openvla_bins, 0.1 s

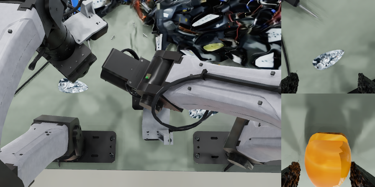R 37 3 694, 4 6 100, -100 1 4, 56. L -144 -65 642, 3 23 97, 74 64 -18, 66. Camera 704, -4 -22 -97

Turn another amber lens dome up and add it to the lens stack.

128 127 127 128 128 128 154 128 128 128 128 128 128 180
